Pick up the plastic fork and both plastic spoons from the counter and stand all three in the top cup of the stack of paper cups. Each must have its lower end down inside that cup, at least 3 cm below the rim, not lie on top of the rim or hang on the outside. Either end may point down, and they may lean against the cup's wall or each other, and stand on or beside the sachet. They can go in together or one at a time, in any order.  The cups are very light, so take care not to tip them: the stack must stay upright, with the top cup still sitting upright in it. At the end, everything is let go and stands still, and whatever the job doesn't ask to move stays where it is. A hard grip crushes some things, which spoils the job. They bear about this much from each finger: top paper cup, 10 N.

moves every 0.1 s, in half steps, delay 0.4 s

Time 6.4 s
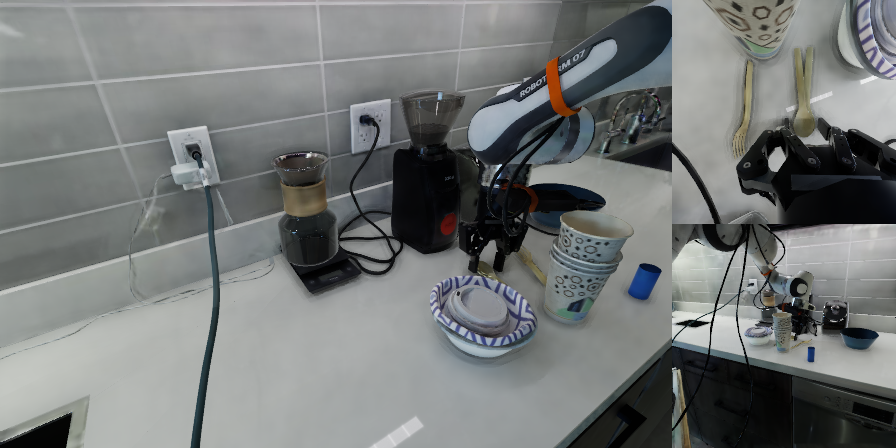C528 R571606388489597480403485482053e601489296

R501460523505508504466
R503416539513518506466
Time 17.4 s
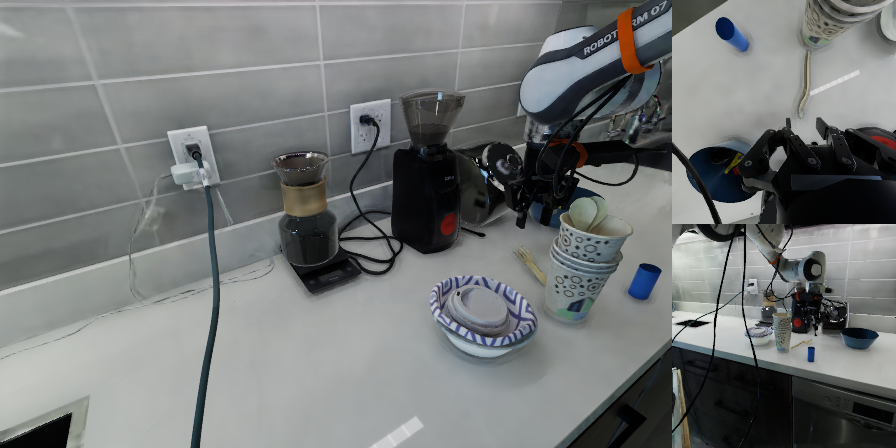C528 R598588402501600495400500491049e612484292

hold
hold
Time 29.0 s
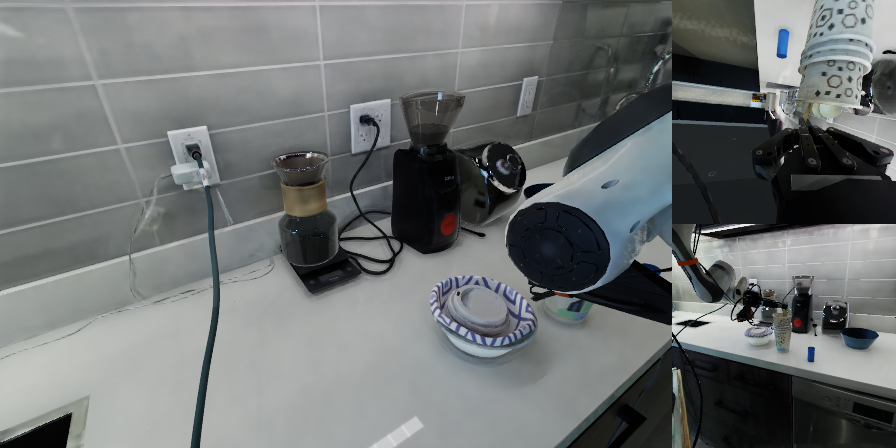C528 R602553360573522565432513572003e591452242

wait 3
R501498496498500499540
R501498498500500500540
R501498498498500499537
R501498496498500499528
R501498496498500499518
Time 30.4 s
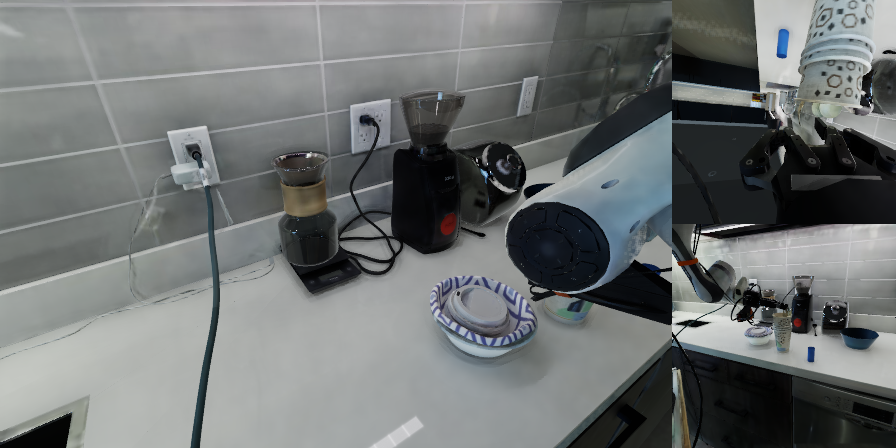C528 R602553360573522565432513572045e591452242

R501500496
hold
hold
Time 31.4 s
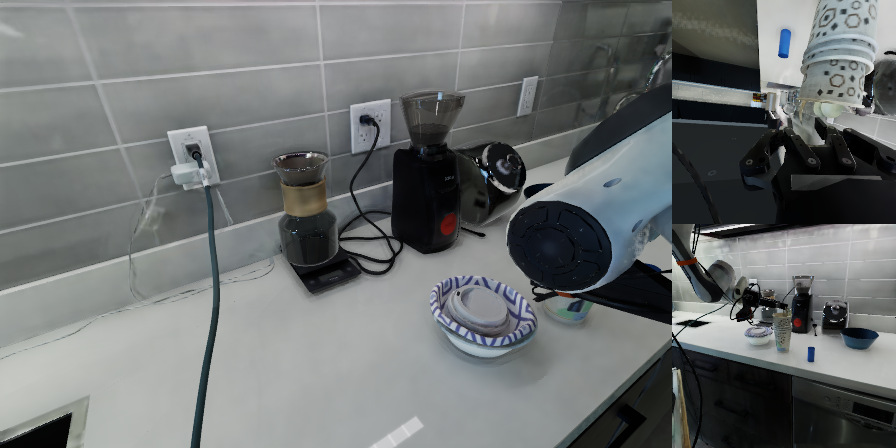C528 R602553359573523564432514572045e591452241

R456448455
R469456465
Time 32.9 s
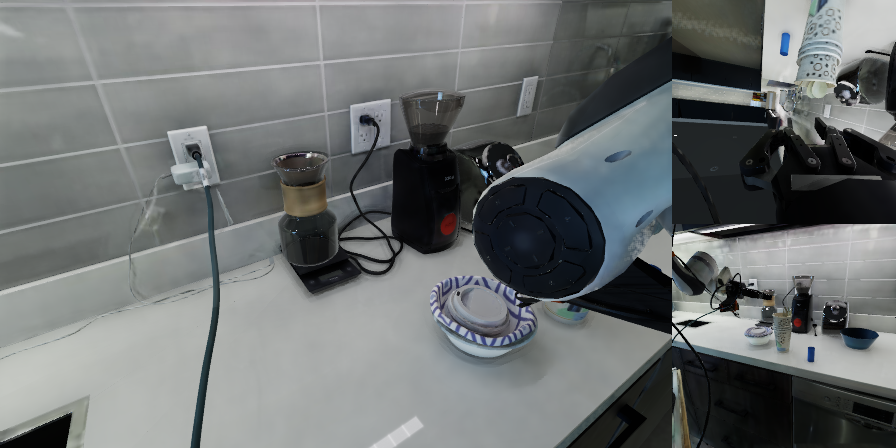C528 R589543347573523565432514572045e590451227

R499504502
R499504502
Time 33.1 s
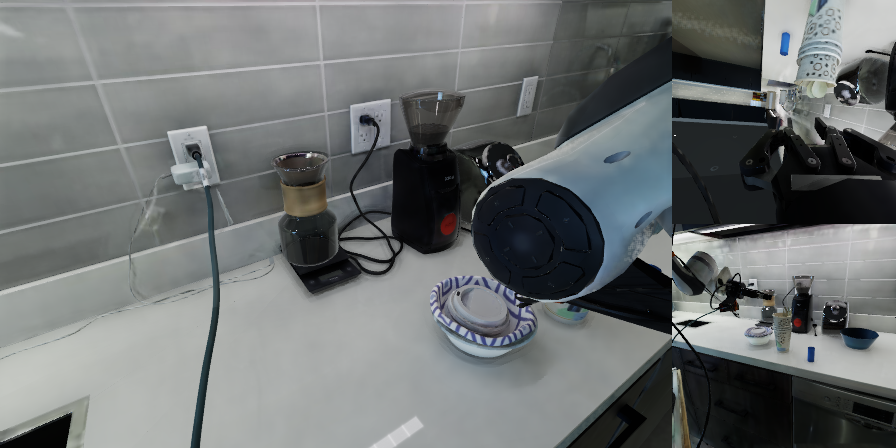C528 R589543347573522565432514572045e590451227

R499502504
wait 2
R499498504
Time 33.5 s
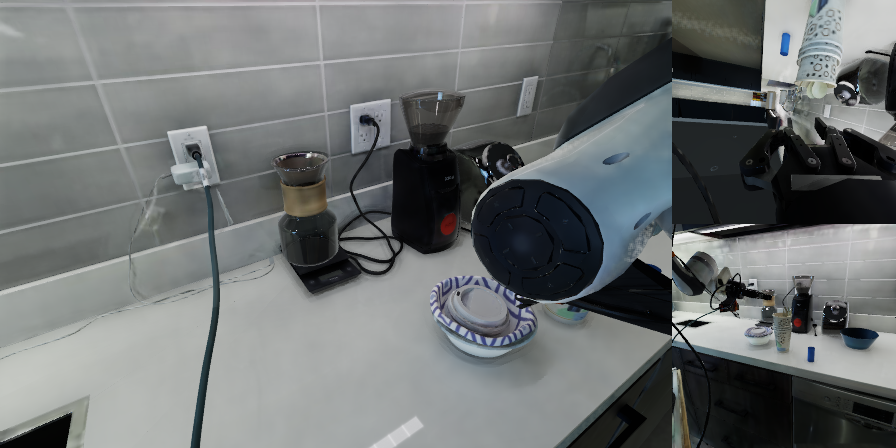C528 R589544347573522565432514572045e590451227

R499498504
hold
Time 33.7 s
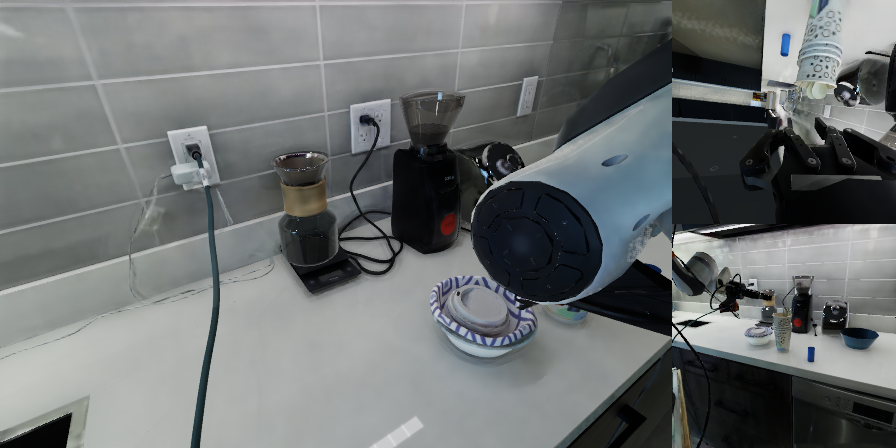C528 R589544347573523565432514572045e590451227

hold
hold
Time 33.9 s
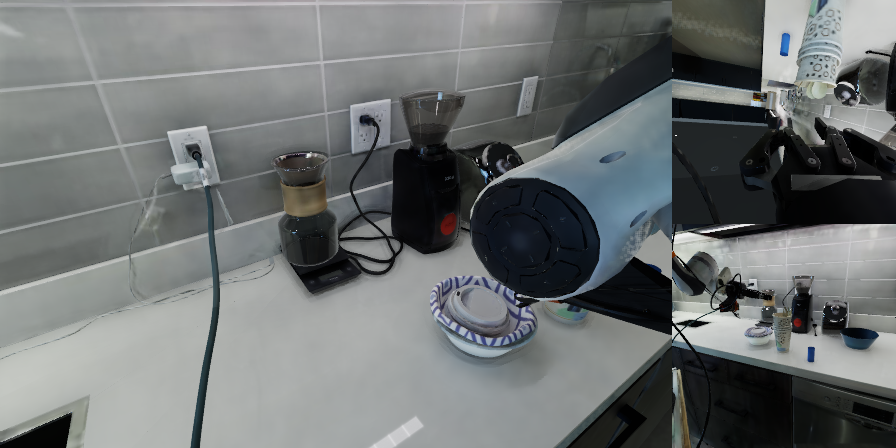C528 R589544347573523564432514572045e590451228

done
